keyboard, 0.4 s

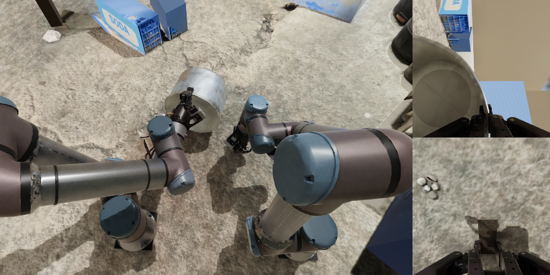R 143 917 509, -12 99 -1, 22 2 -98, 27. L -57 674 628, 24 -2 97, 0 -100 -2, 4. Camera 944, 1 85 53, 100 -1 0

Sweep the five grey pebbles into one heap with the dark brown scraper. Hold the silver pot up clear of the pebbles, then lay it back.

R> f3 w1 x26 L> a1 f3 x4
